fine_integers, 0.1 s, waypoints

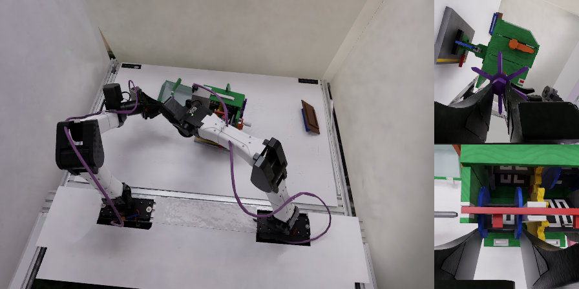R 325 43 194, 80 -15 -58, -18 -98 1, 52. L 381 207 176, 52 -82 -23, 35 -5 94, 18. Camera -161 -50 922, 47 3 -88, 10 -99 2
32526,4275,19398,27039,-2457,13909,5179,38089,20714,17646,16547,7322,2072,1791

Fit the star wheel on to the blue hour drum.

32092,4389,19542,27277,-2325,13660,1087,38088,20753,17657,16511,7270,2051,0
